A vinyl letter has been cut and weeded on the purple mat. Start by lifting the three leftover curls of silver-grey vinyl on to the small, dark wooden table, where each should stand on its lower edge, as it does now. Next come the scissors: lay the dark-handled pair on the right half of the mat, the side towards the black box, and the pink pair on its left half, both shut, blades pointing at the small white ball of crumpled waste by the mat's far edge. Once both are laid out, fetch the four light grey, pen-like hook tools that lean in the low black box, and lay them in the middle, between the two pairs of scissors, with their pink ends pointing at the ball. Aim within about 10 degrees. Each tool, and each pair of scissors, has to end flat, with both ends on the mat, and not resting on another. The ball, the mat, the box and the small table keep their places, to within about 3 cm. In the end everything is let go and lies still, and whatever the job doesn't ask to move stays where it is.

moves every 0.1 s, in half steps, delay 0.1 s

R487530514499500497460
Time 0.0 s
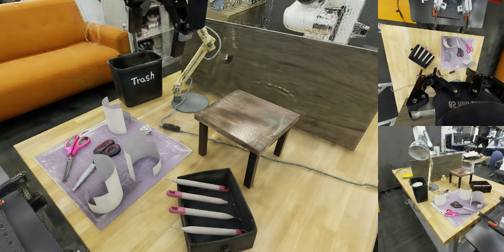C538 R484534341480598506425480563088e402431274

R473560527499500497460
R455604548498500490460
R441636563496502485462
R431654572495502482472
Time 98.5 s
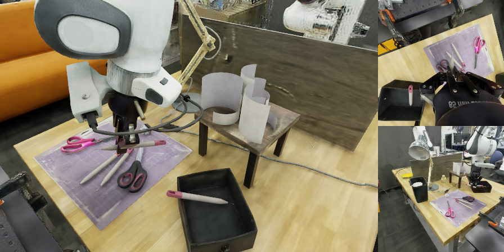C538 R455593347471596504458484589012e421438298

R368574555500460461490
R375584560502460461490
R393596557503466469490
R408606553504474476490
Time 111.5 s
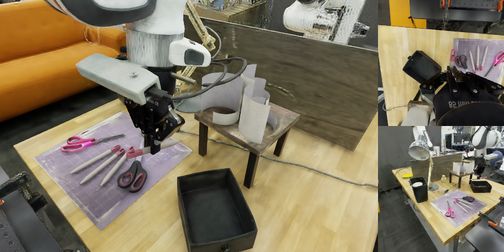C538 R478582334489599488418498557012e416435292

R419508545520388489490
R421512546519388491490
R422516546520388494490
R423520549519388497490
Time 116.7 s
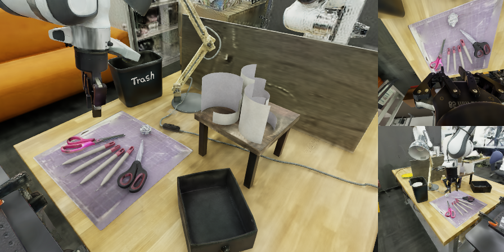C538 R433591382484598488556499417050e421443309

R500490500498496505500
R499492502498496505500
R498494504
R498496504
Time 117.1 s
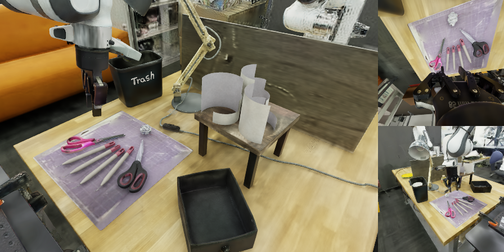C538 R433590381483597486558499418050e422443309

R497500503
R497502503
R497504501
hold
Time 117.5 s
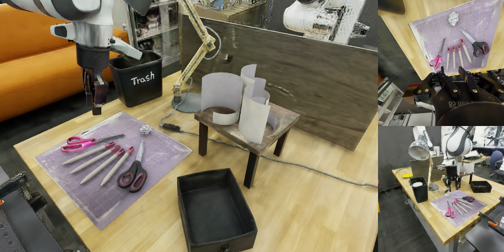C538 R433589382481597486558499419050e422443309

hold
hold
hold
hold
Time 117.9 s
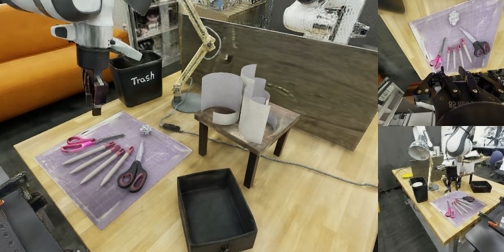C538 R433589382481597486558499419050e422443309

hold
hold
hold
hold
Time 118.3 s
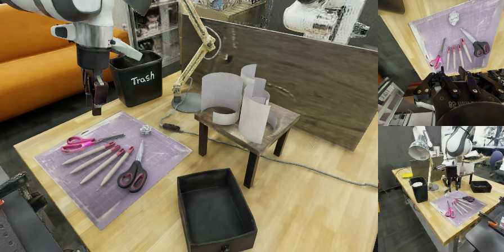C538 R433589382481597486558499419050e422443309

hold
hold
hold
hold
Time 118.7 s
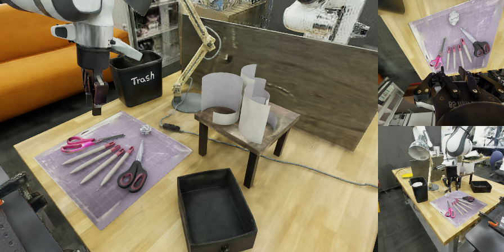C538 R433589382481597486558499419050e422443309

hold
hold
hold
hold
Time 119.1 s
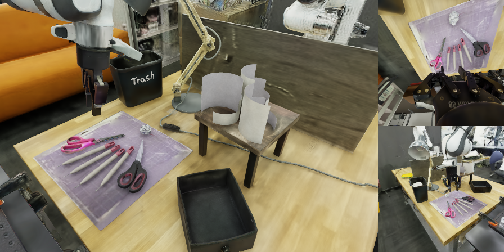C538 R433589382481597486558499419050e422443309

done
